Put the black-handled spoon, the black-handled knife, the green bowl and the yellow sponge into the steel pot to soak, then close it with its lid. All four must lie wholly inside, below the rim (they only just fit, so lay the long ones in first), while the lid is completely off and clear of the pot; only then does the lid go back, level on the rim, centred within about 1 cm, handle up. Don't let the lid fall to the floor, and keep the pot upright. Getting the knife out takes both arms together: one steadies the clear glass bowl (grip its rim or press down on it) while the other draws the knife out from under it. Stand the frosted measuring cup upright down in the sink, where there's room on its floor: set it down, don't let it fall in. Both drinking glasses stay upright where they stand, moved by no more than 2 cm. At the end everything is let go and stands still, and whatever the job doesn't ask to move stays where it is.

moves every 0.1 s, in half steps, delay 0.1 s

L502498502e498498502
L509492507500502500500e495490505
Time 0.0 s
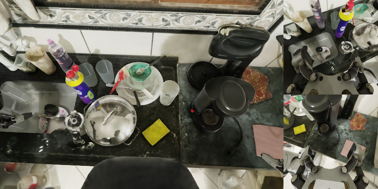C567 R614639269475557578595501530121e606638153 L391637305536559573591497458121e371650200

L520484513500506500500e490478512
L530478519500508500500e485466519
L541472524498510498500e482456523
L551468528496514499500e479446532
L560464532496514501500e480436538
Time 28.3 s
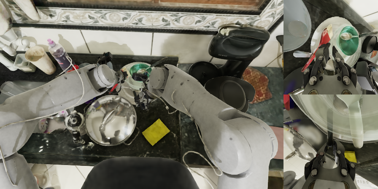C567 R497685320457590491588544518018e554586264 L480678358528581551587456522005e423585271

R500500500500500500483
R500500500500500500483
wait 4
R506498489
R513494480500496500490
R516492473498494500490
R516492473
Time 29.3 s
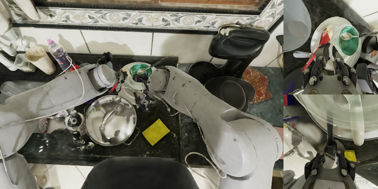C567 R499684316457590490588544519018e555585263 L480678358528581551587456522005e423585271

R516492475500496500490
R516492475500494500490
R516492477
R515492483502496500490
R515492481
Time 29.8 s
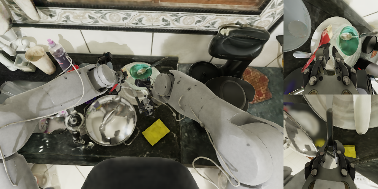C567 R502683310457590488587544523018e558581260 L480678358528581551587456522005e423585271

R515490479500496500490
R516490477
R516490477500496500490
R516490477502494500490
R516490477
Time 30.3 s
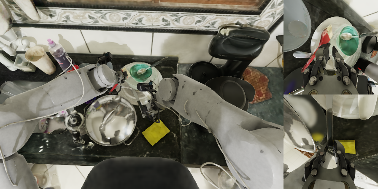C567 R506682304458590486586544526018e560577257 L480678358528581551587456522005e423585271

R516490477500496500490
R513492484
R530476473502486498490
R551458457503476495490
R560438472505472493490
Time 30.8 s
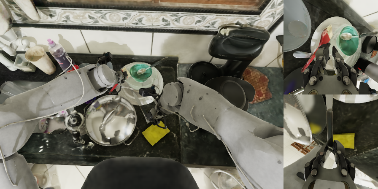C567 R513677296461590482583543536018e564573251 L480678358528581551587456522005e423585271

R559430490507468491490
R557428500509468492490
R557428500509468492490
R535456502505482495490
R509482505
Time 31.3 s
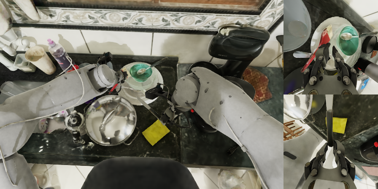C567 R526662294473594478573535559018e568567243 L480678358528581551587456522005e423585271

hold
hold
L500500500500500500529
L500500500500500500529
L500500500500500500520
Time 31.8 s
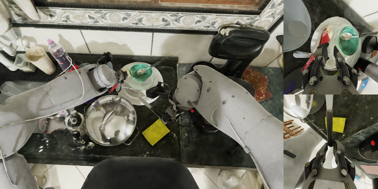C567 R527662294473594478573535559018e568567242 L480678358528581551587456522029e422585270

L500500500
hold
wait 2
L491472481
L479442463
L479422459
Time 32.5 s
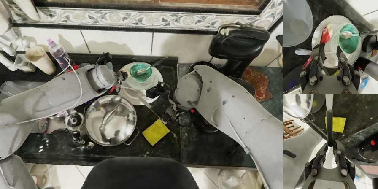C567 R526662294473594478573535559018e568567242 L478673354528582550587457522033e420581267

L482422456
L488424455
L493422457
L498452474
L501480492
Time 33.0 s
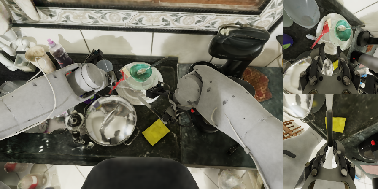C567 R526662294473594478573535559018e568567242 L475656345528581551587456521033e413572256

hold
hold
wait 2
L505496493500506500500e501496496
L517486469501522506500e503484481
L526474437504540513500e507468460
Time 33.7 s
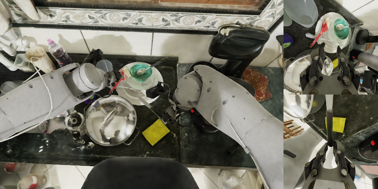C567 R527662294473594478573535559018e568567242 L476655341531582549589458515033e413569251

L527472406504554522500e512454439
L506480381501562532500e514452427
L478490370497564539500e514454416
L450500371493560544500e514460414
L432504388494548546500e513468421
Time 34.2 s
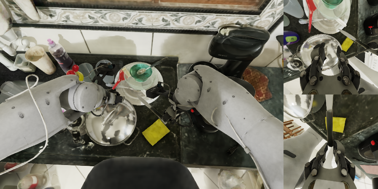C567 R527662294473594478573535559018e568567242 L475651311528592529592484464033e416560236

L433502414493534540500e510478437
L455500449496520525500e505488461
L481498483500508510500e503496483
L495500497
hold
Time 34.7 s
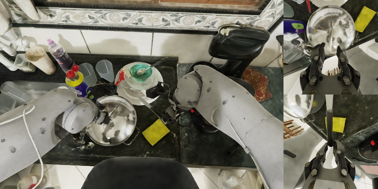C567 R527662294473594478573535559018e568567242 L466652299513597522586500449033e417556227

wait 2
L502522510500506500500e503504518
L509562519500518500500e509512551
L513574514498520500500e510514559
L506544501498510500500e506510534
L502514498
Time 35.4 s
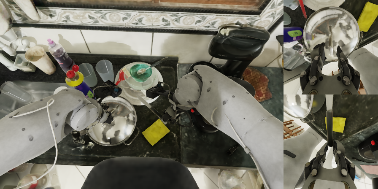C567 R527662294473594478573535559018e568567242 L467662301515597521580500440033e419558234

hold
hold
hold
L500502500500500500467
L500502500500500500467
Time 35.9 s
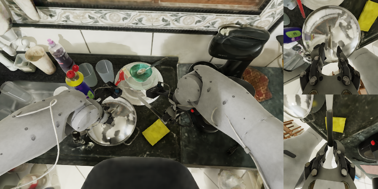C567 R527662294473594478573535559018e568567242 L467662301515597521580500440020e419558234

L500500500500500500480
L500500500498500500487
L500500500498500500487
L502500500500500500487
L502494498
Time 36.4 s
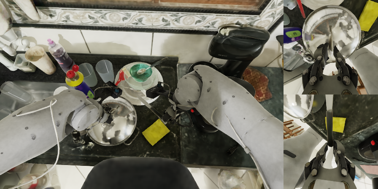C567 R527662294473594478573535559018e568567242 L467662302515597520580500440014e419558234

L502488498
L500484500
L503480504
L498460502
L496440499
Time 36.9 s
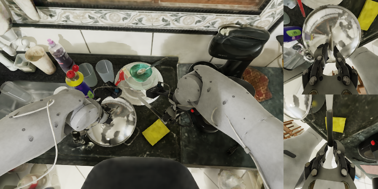C567 R527662294473594478573535559018e568567242 L467659300515597519580500440014e417558230

L471430485
L450430468
L436432458
L436434456
L436434458
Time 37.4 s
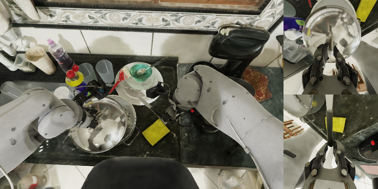C567 R527662294473594478573535559018e568567242 L454643291515597519580500439013e408558215

L438434458
L464458478
L489484498
L498496500
hold
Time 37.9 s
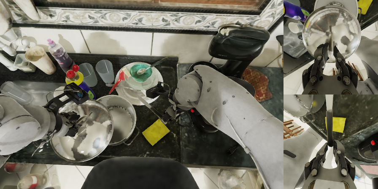C567 R527662294473594478573535559018e568567242 L447635286515597520580500440013e401562204

L500496502
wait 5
L489500506e498502500
L461502521504500499490e491506497
L421508536506498499490e483512493
L389518541506496497490e478516490
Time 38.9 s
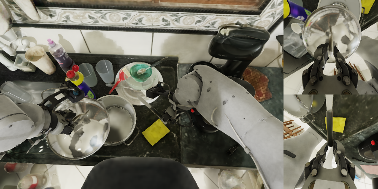C567 R527662294473594478573535559018e568567242 L439635290515596523579502439013e399563203

L365530531504494497490e474520488
L354542513e473522486
L357552494498496498490e473522486
L375556479494498499490e476520490
L404548472492498499490e481516493
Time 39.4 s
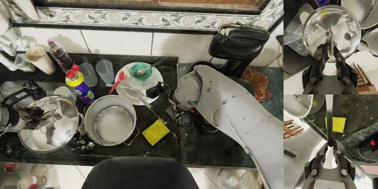C567 R527662294473594478573535559018e568567242 L404646291515596522579502439013e393568200

L444532479494498499490e489510494
L478512492e495504497
hold
hold
hold
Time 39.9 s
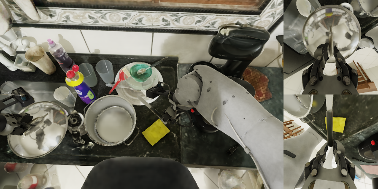C567 R527662294473594478573535559018e568567243 L397650289515597520580500440013e391570200

hold
R496500503502494500490e496500501
R485498509509478494490e487502506
R468494516516458489490e475504510
R449490521520442488490e464506516
R435486525524430486490e457508520
R423482527528422483490e450510519
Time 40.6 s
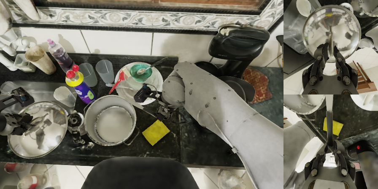C567 R519659298491598485545517588018e562568245 L397650289515597520580500440013e391570200

R411478525528420485490e448512519
R404476522526424485490e450514519
R406476518522432488490e452516516
R413476511518442489490e460514513
R430480506515456491490e469512509
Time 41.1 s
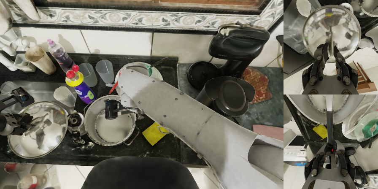C567 R498653305507599508483493598018e552570248 L397650289515597520580500440013e391570200

R454490502508474497490e481508505
R480498499502490500490e492504503
R494502501
hold
hold
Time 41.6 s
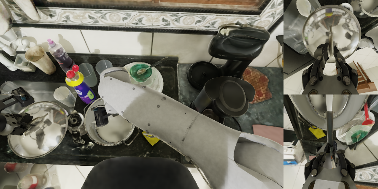C567 R493651305508599513471490595018e546574251 L397650289515597520580500440013e391570200

hold
R490536502501502496490e484512513
R474614500504502485490e445544536
R457676487503498479490e415572549
R461656474501494482490e425566537
R480578479499496492490e464534516
R495520493
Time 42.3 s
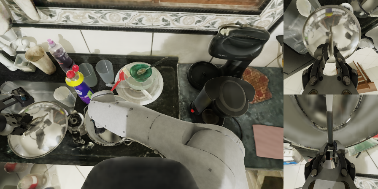C567 R486679303519597516469490595018e535583257 L397650289515597520580500440013e391570200

hold
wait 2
R502508502503500493505
R504516501504500489500
R502520498502498489500e495528521
R502520500502498489500e502532526
